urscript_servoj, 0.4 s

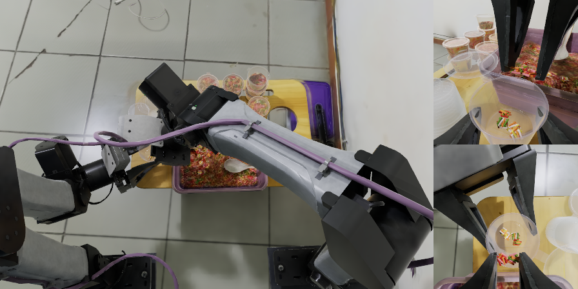R joints 46 103 74 -38 -20 -39, 247 105 121, 1 50 -86, 100 -3 -1, 17. L joints 16 103 14 39 78 49, 249 130 75, 40 -91 -15, -92 -40 1, 44. Camera 60 1 727, 30 -3 -95, -4 -100 2
servoj([0.7959, 1.7982, 1.2859, -0.6612, -0.3537, -0.6726]) # right
rq_move(205) # right
servoj([0.2767, 1.7911, 0.2393, 0.6763, 1.3651, 0.8579]) # left
rq_move(129) # left

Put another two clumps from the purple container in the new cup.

servoj([0.8048, 1.8183, 1.3093, -0.6219, -0.3740, -0.6509]) # right
rq_move(217) # right
rq_move(133) # left
